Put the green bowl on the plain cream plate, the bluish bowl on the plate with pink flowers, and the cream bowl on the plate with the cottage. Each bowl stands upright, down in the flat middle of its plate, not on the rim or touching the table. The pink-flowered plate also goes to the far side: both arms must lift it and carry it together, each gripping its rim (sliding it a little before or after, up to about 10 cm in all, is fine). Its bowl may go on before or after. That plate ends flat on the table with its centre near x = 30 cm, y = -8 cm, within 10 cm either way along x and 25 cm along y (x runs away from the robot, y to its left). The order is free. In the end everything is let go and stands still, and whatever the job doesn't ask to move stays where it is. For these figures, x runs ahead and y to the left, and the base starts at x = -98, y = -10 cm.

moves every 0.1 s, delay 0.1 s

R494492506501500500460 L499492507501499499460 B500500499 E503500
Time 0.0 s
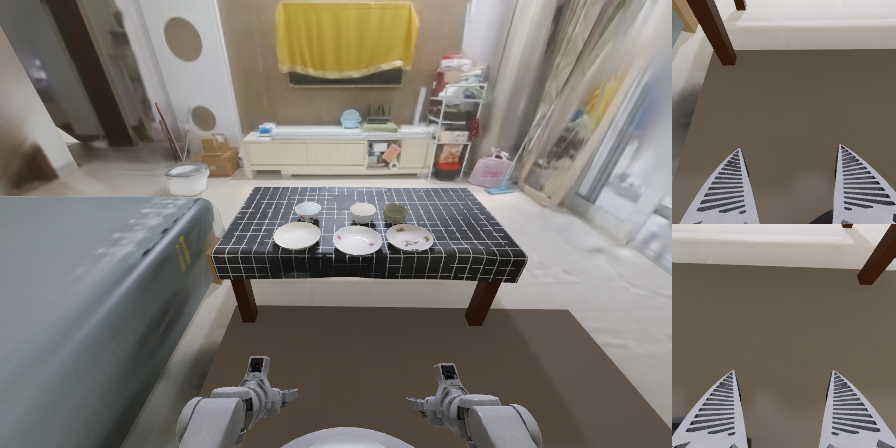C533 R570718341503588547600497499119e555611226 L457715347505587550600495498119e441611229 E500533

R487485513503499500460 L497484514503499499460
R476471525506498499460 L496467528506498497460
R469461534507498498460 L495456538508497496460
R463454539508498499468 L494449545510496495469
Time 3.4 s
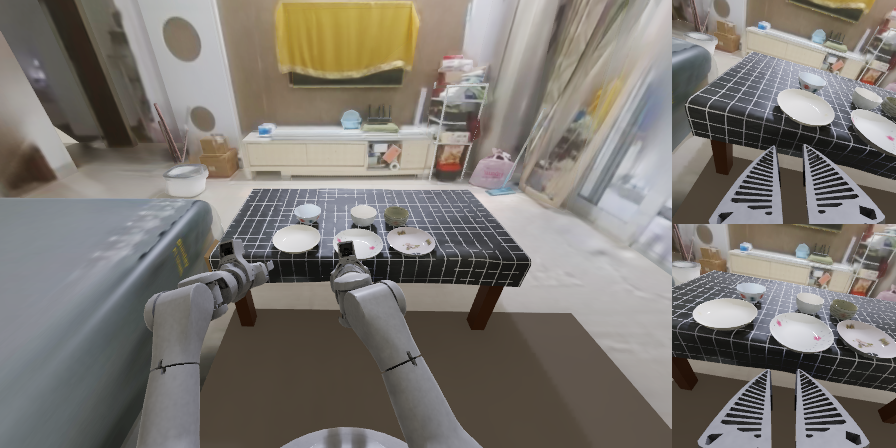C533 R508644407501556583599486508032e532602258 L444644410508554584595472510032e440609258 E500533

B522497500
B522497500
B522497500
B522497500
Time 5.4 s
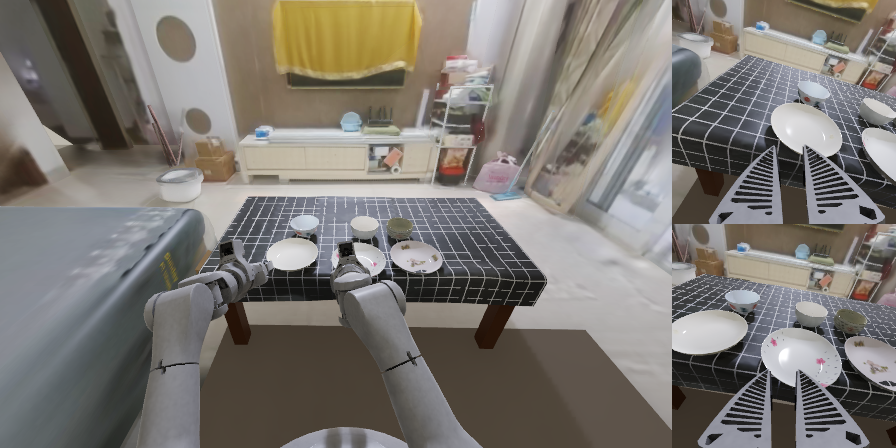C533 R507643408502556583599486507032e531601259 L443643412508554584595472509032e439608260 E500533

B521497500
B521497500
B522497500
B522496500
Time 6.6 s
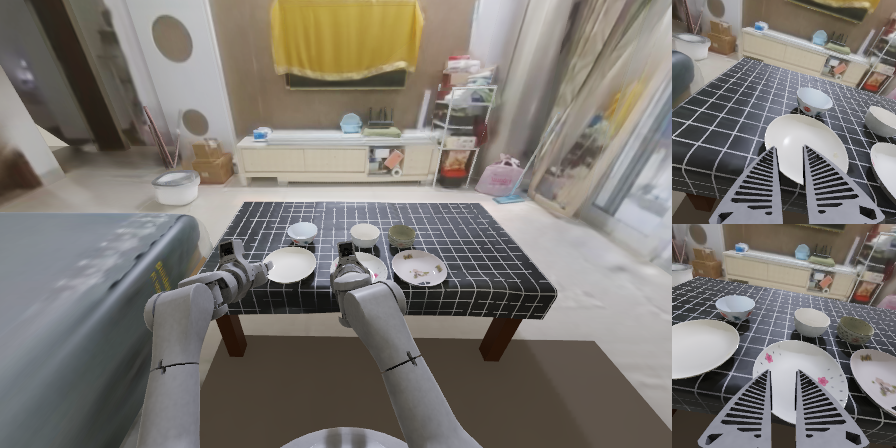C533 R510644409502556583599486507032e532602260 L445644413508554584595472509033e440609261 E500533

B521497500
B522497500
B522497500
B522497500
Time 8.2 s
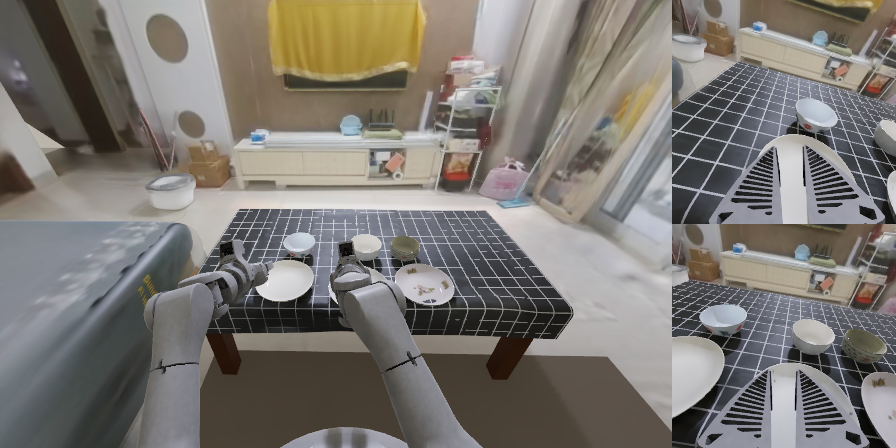C533 R506639405501556583599486508032e530597256 L442639408507554584595472510033e439604255 E500533

B522497500
B522497500
B522496500
B522496500
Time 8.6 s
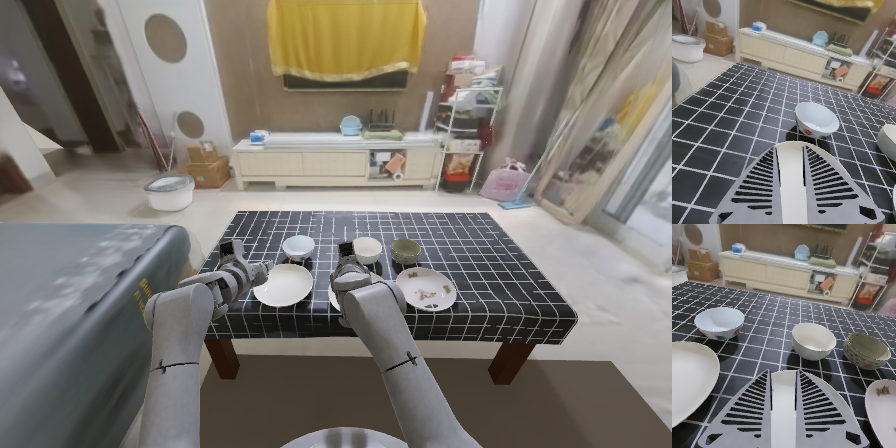C534 R509645403501556583599486508032e533603254 L444645406507554584595472510033e441610254 E500533

B522496500
B521497500
B521497500
B521497500
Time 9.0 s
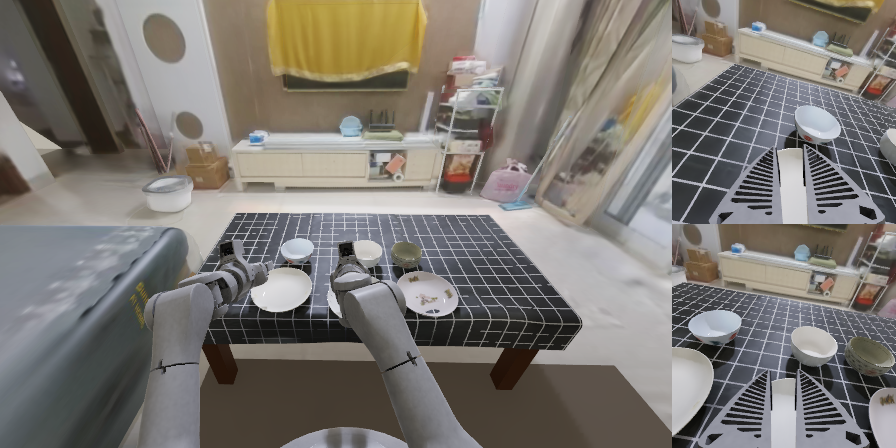C533 R511644407501556583599486508032e534602258 L446644410508554584595472510033e443609258 E500533

B521497500
B522497500
B522497500
B522497500
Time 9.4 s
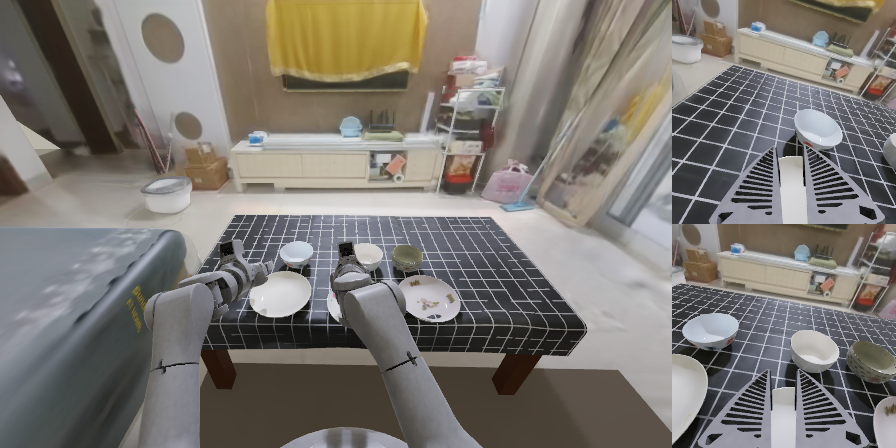C534 R508645405502556583599486507032e531603256 L444645409508554584595472509033e440610257 E500533

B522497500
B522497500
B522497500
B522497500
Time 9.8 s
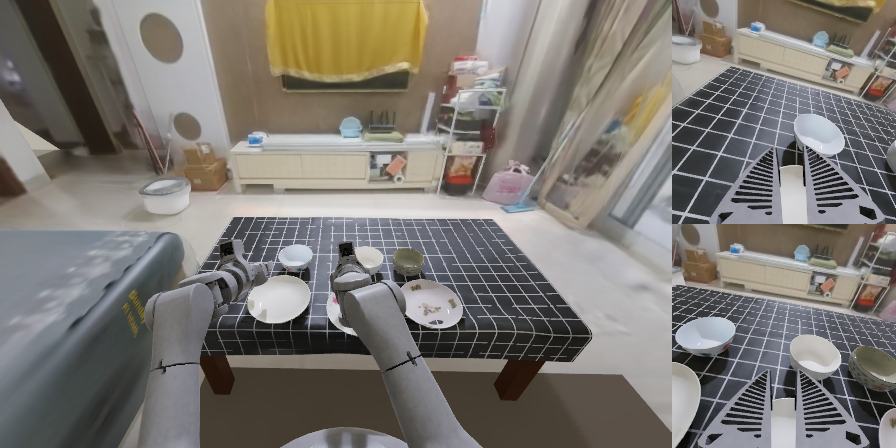C533 R505646407502556583599486507032e528604258 L441646411508554584595472509033e437611259 E500533

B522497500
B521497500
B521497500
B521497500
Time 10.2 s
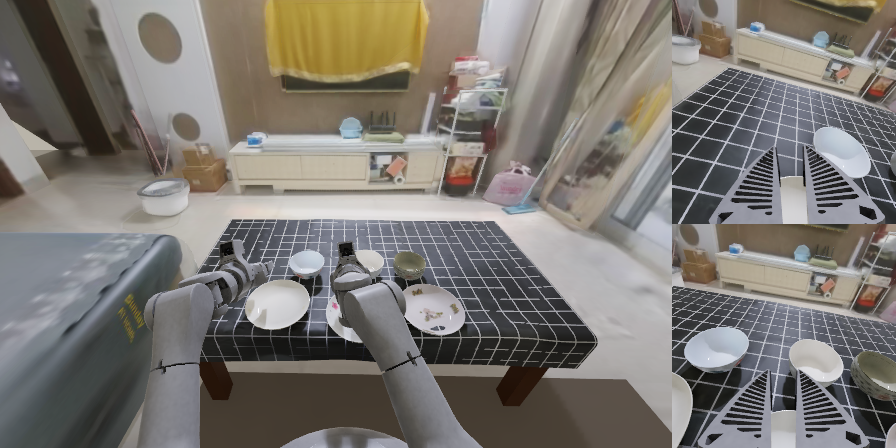C533 R509642408502556583599486507032e532600259 L445642411508554584595472509033e440607259 E500533

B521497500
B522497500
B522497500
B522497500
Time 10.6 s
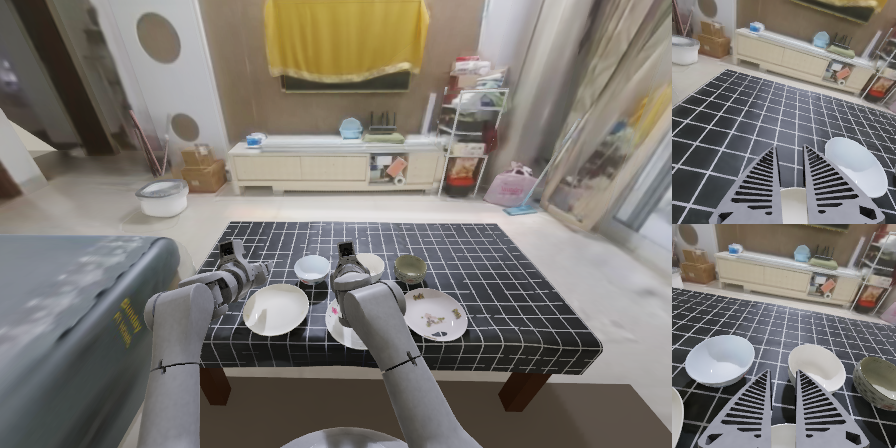C533 R509643409501556583599486508032e534601260 L445643412507554584595472510033e442608260 E500533

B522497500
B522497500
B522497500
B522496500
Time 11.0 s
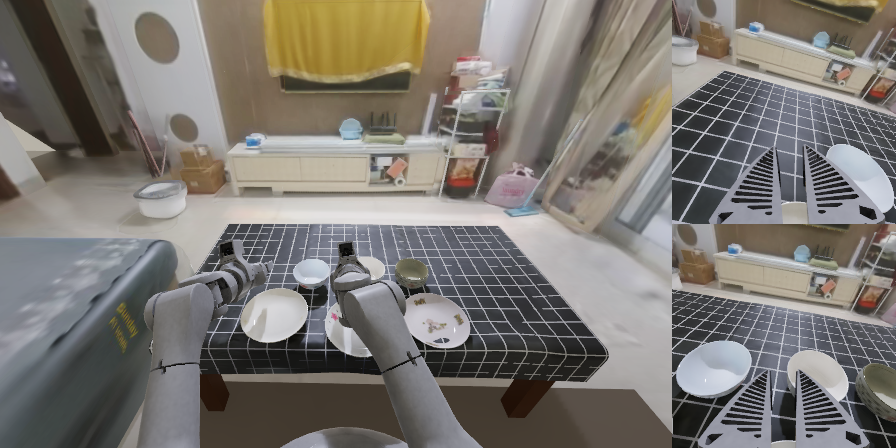C533 R510644406503556583599486506032e532602257 L446644410509554584596472508033e440609258 E500533

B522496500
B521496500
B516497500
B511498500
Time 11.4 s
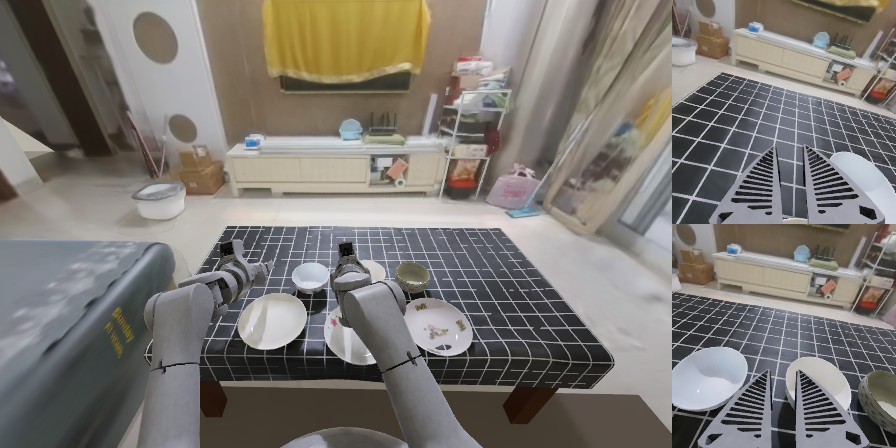C534 R508647404503556583599486506032e529605254 L444647408509554584596472508033e437612255 E500533

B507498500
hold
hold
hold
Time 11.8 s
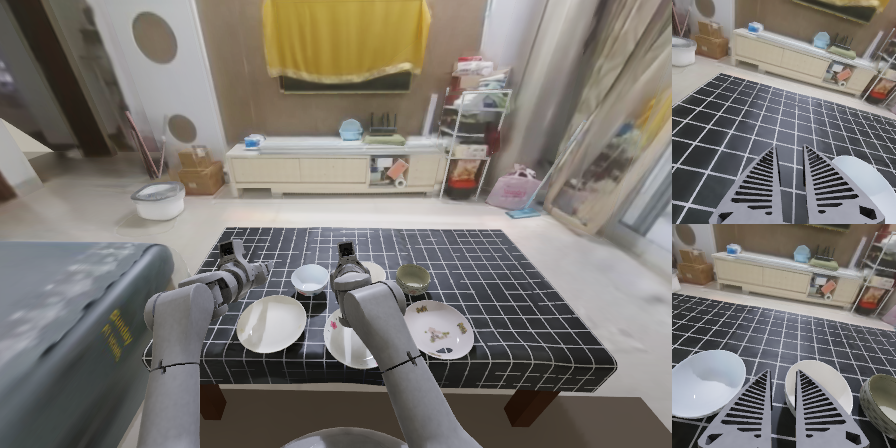C533 R510643407501556583599486508032e534601258 L446643410508554584595472510033e442607259 E500533

hold
R511501500500502501500 L490498503500500502500
R522501500500504503500 L480496506500500504500
R544504500501508505500 L464493513501499507500
R557505499501511506500 L451492517501498509500
R565506499501513506500e516508494 L456491515502498508500
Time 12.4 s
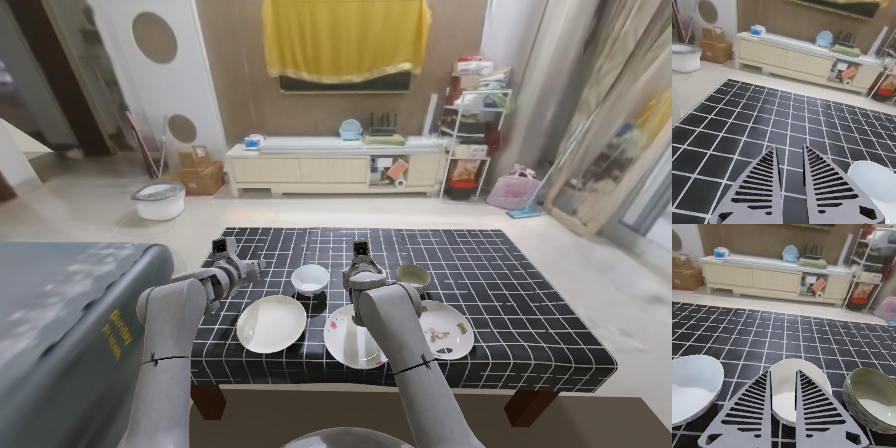C533 R526643408507555583600492497032e537602257 L434642414502554584597479510033e437606261 E500533

R567505499501513507500e517508497 L467491512502499507500
R574504500501514506500 L483495507501500504500
R571503499501514507500 L493496504
R565503499501513507500 L498497502
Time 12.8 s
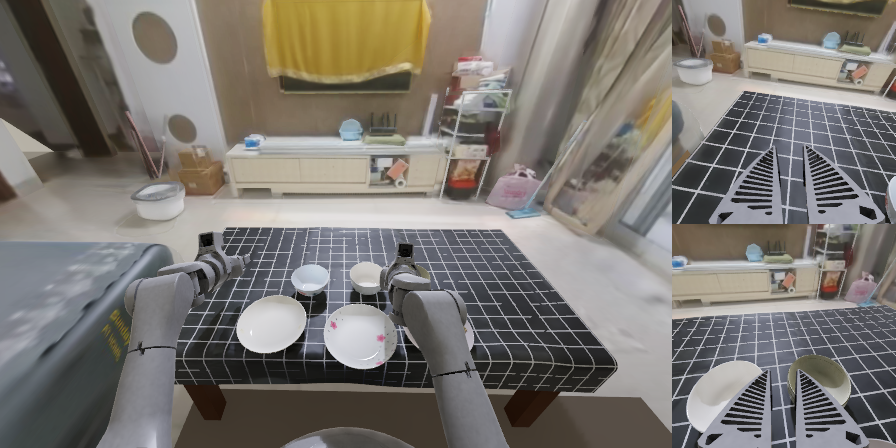C533 R555644408518556581597502477032e542604256 L426640417499553585598485511033e432604263 E500533

R561503499501512507500e512503505 L499497501
R544502500501508505500e513503504 L499498501
R536500500501506502500 L499498501
R518499501501504502500 L499498501
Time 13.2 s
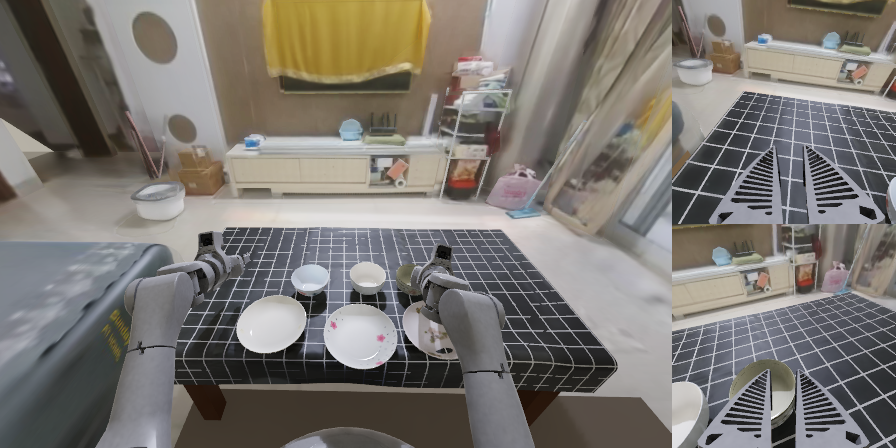C533 R574646407524557579593509465032e544605258 L426640417499553585598485511033e432604263 E500533

R507498501
R501499501
R502500501
R502500501
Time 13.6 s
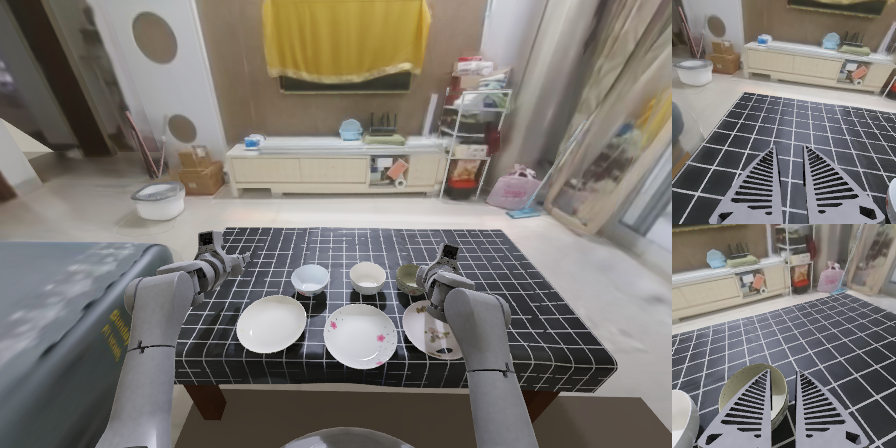C533 R575645407524557579593510464032e545605258 L426640417499553585598485511033e432604264 E500533

R503500500
hold
hold
hold
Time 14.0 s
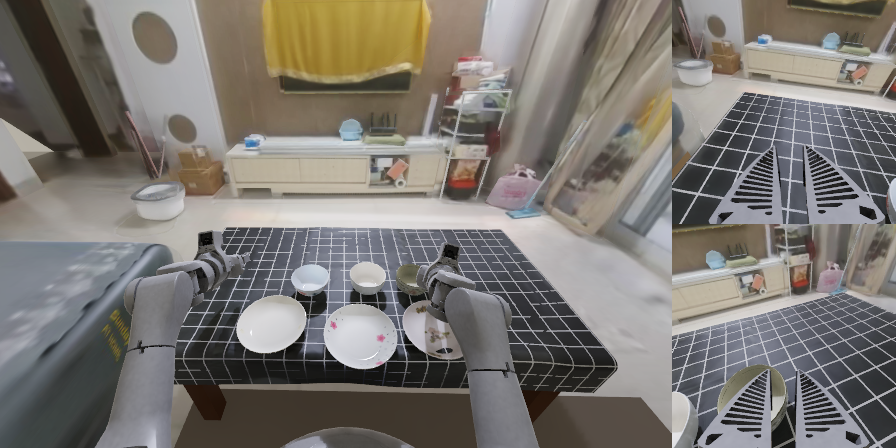C533 R576645407524557579593510464032e545605259 L426640417499553585598485511033e432604264 E500533

hold
R501511505
R502522509
R502527511
R503525511
R503518509e510502505
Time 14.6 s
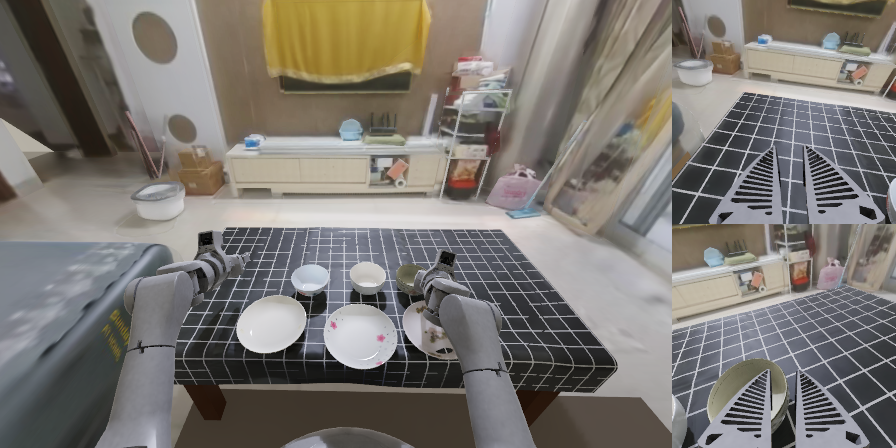C533 R576655411524557579592511464032e546605260 L426640417499553585598485511033e432604264 E500533

R503511506e510502503
R501504504500499499467
R499501502500499499467
R497499501500499499488
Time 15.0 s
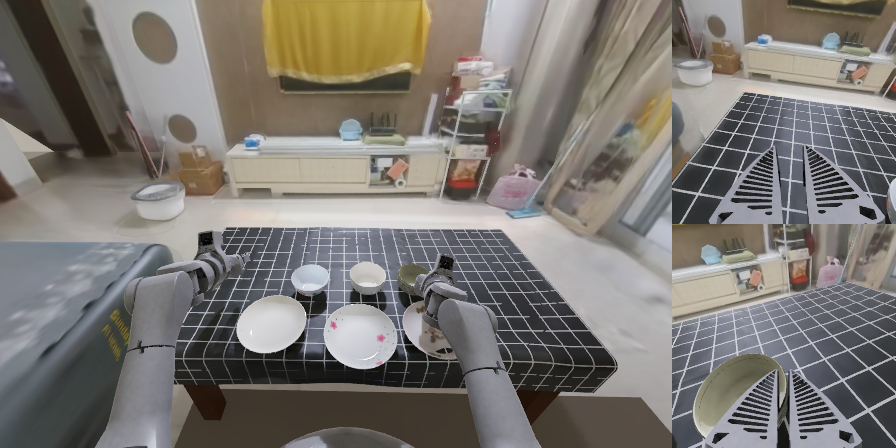C533 R578658413525557579592510463008e549605261 L426640417499553585598485511033e432604264 E500533

R497500501500499500492
R498500501500499500492
R498500500500499500492
R498488500
R498477500
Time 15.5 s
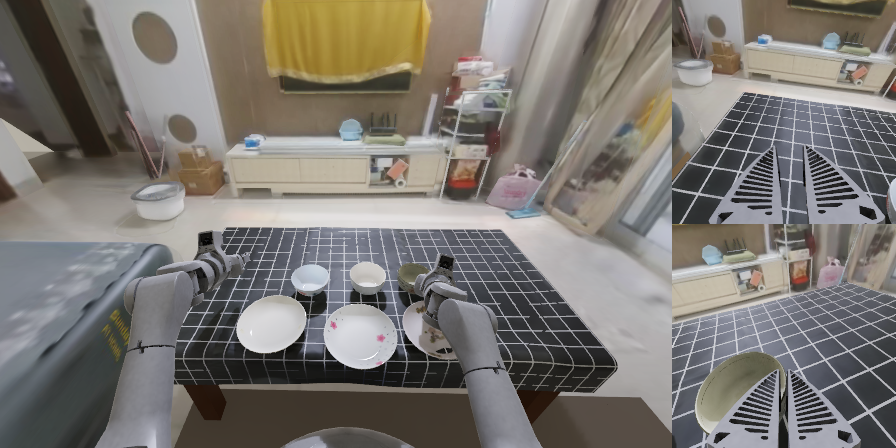C533 R577657412524557579593510464008e549605262 L426640417499553585598485511033e432604264 E500533

R499461501
R498451501
R484458497501498500492
R469472492501495500492
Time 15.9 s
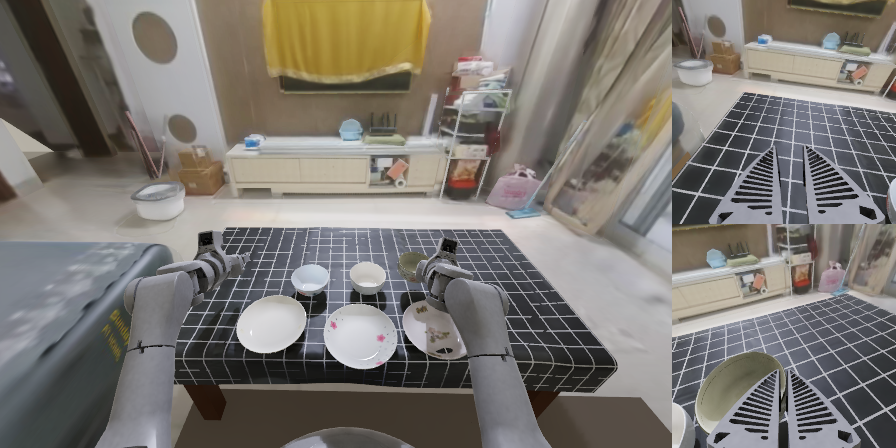C533 R575641412524556579593510465008e547604262 L426640417499553585598485511033e432604264 E500533

R448488485500490500492
R437498480500489500492
R432502478500488501492
R434503477500488501492e501504478
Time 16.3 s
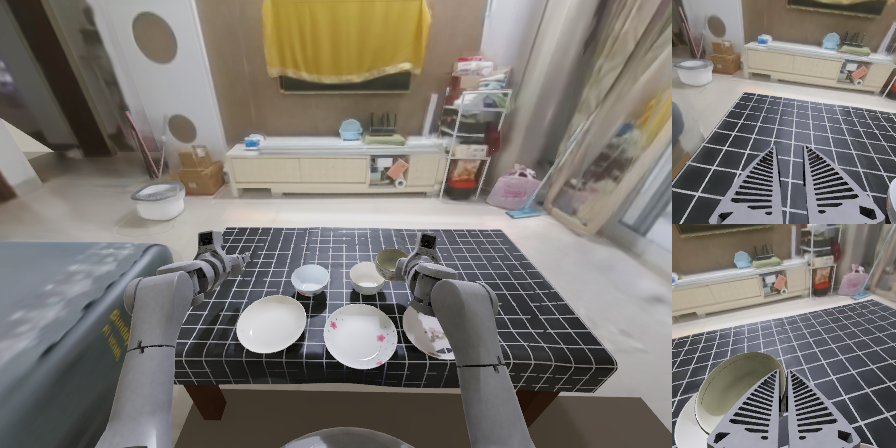C533 R550637406511556582597510480008e544605256 L426640417499553585598485511033e432604264 E500533

R435502478499488500492e502504481
R437502479499489499492
R436501479500488500492
R435501478500488500492
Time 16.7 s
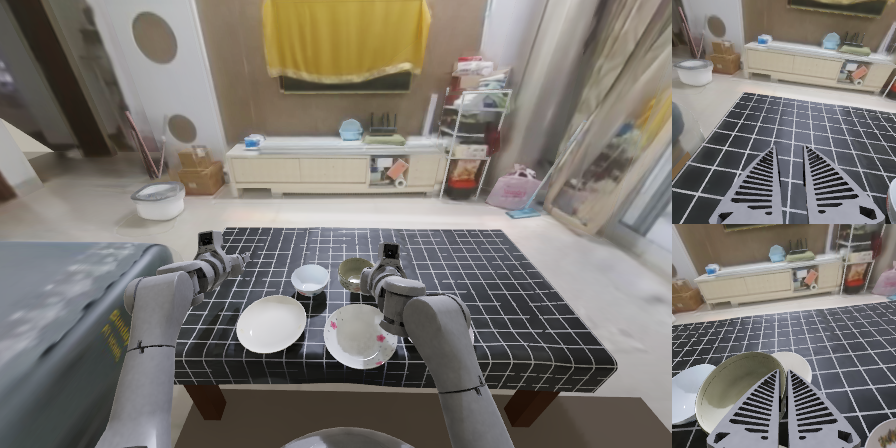C533 R521638397496556582599511498008e543606250 L426640417499553585598485511033e432604264 E500533

R435501479500488500492
R435500480500488500492
R435501480500488500492
R434501481500488500492
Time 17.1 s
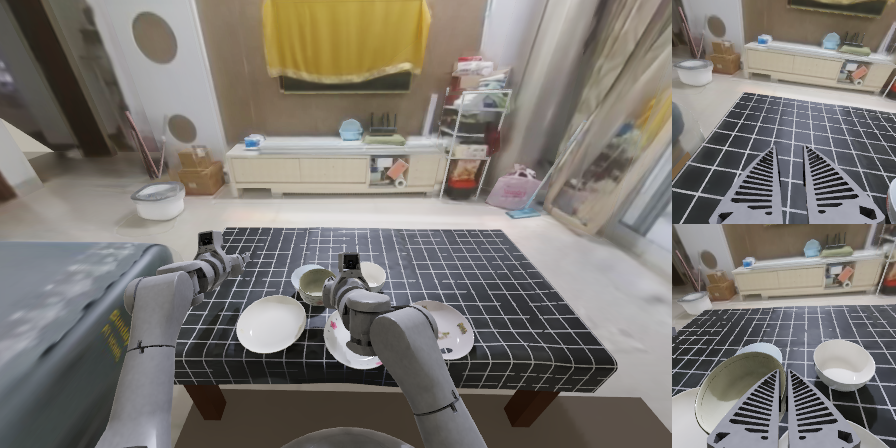C533 R493639388481557580598510516008e541606246 L426640417499553585598485511033e432604264 E500533

R438506484501489500492
R441512486501490500492
R459516490500493500492
R475515495501496500492
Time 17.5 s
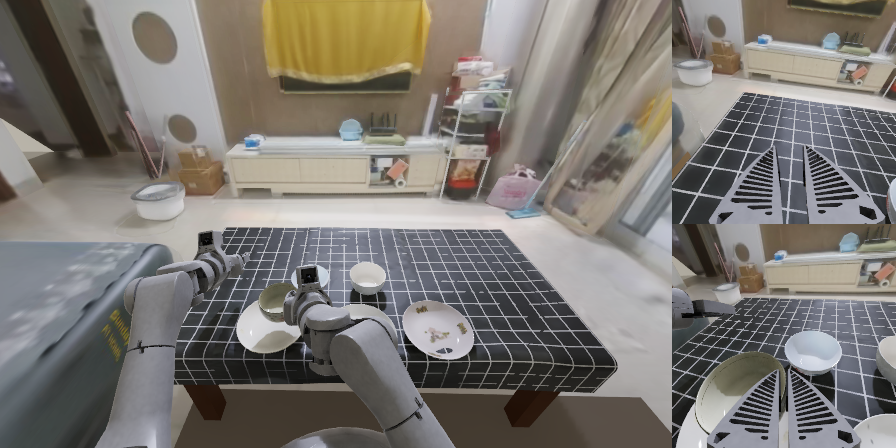C533 R470644381469557576595511530008e540605246 L426640417499553585598485511033e432604264 E500533

R489508499e505502503
R497502500e504501504
R502498503
R501498502
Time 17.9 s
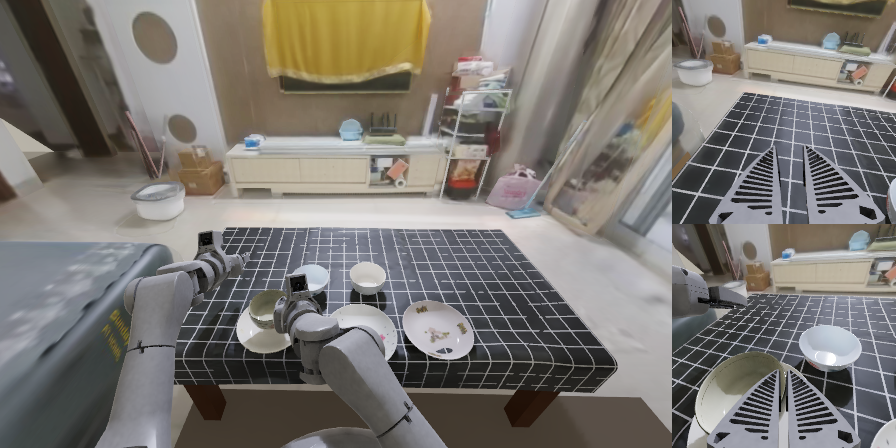C533 R467647380468557576594510532008e540605247 L426640417499553585598485511033e432604264 E500533

R501498502
R501498502
R501498502
R501499501
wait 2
R500509500499500500492
R499518499
R499522498498500500492
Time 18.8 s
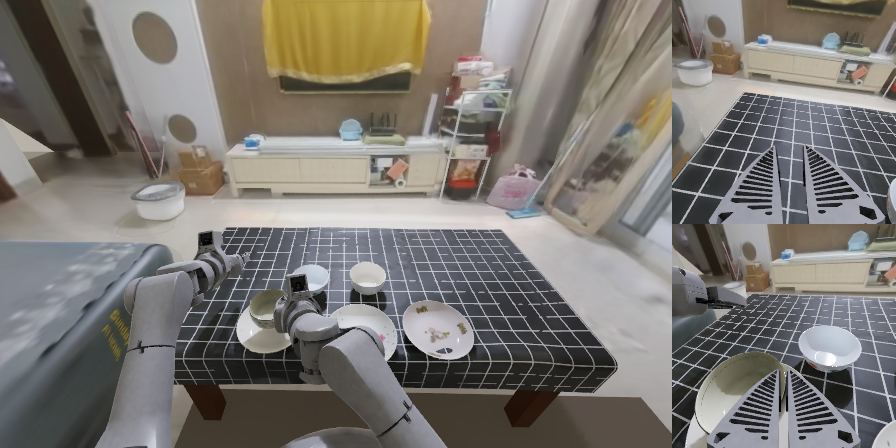C533 R467650381469557576594510531008e541605247 L426640417499553585598485511033e432604264 E500533

R500520498
R499515498498499500492
R499511499
R500506500499500500526
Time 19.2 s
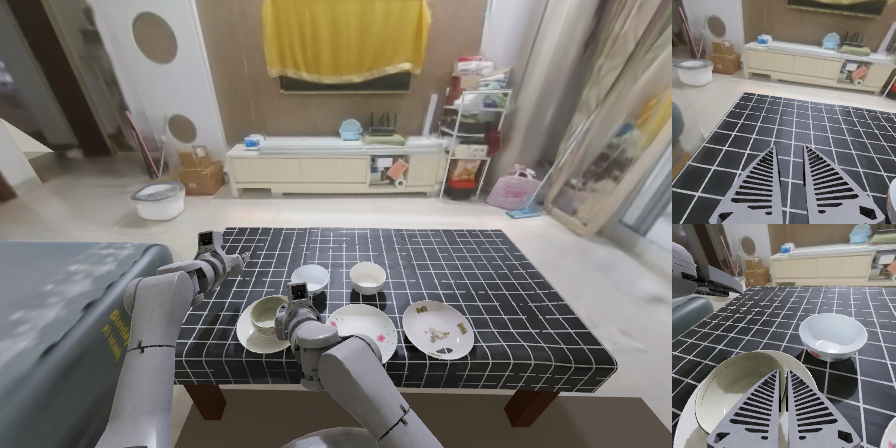C533 R466655380468558575594511531008e541605247 L426640417499553585598485511033e432604264 E500533

R500502500500500500526
R500500500500500500520
hold
hold
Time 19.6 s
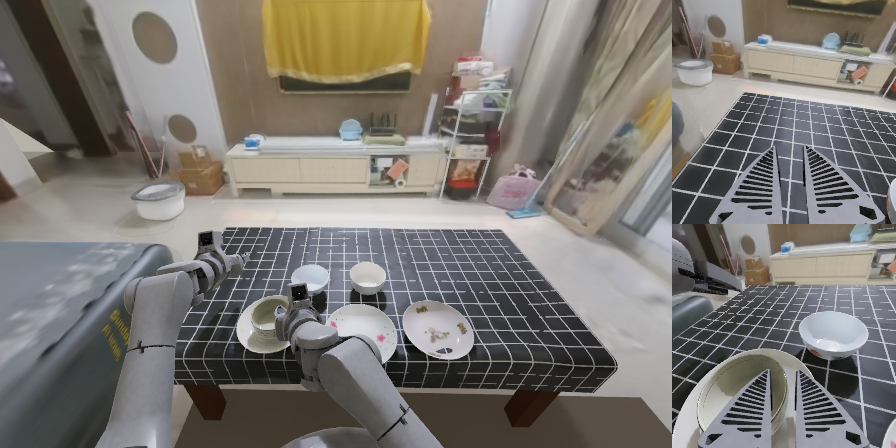C533 R467655380468558575594511531032e541605247 L426640417499553585598485511033e432604264 E500533

R500502499
hold
R503490495 L512502496499500498500
R506479491 L524504493498499497500
R514473492 L546508486496499494500
R521473495499499500500 L562512481495500492500
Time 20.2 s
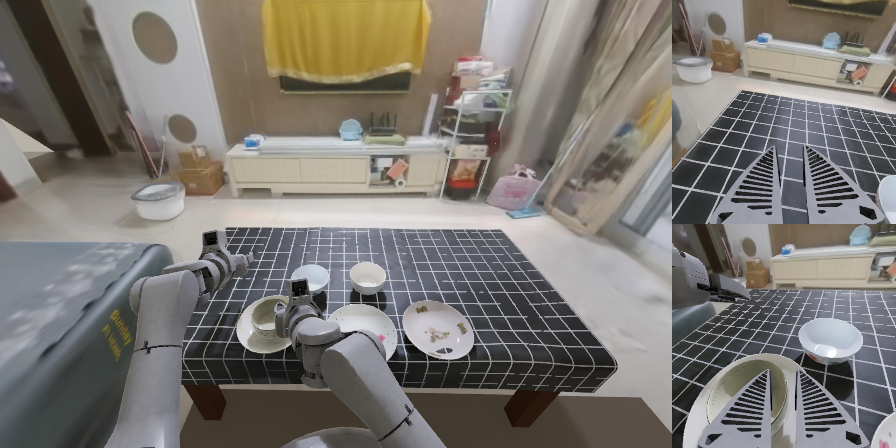C533 R469647378468558575594511532032e543606247 L434640415499555584598482513033e438605263 E500533

R538484512500497500500e527507514 L569512479495500492500
R551495527500495500500e541508525 L569512478495500492500
R563500538501494499500 L553510482496500493500
R563500539501493500500 L537509486497500495500
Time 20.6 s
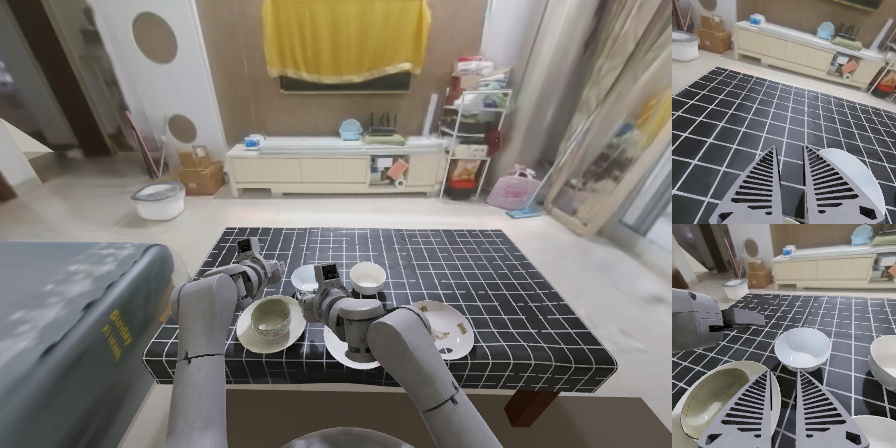C533 R487643387462558572592513537032e555607254 L459644408506559580595472514033e450607260 E500533

R566502540501494499500 L518506492498499497500e500501496
R566503541501494499500 L507503496e491501498
R566501543501494499500 L496502498
R568501544501494499500 L500502499
